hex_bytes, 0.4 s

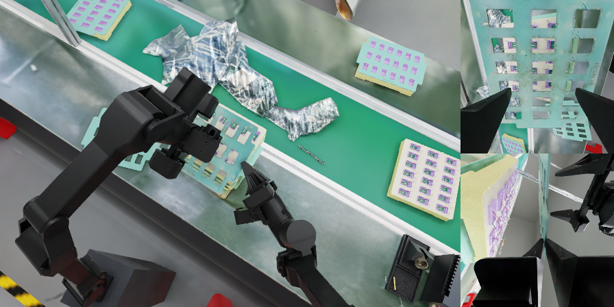R 47 631 233, -53 -18 83, -22 -91 -34, 1. L -69 596 290, 23 92 33, -49 40 -77, 86. Camera 855, 2 92 39, 100 -2 0

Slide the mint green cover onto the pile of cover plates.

8077FC8028078047F3FFF7CB80594E800800800000
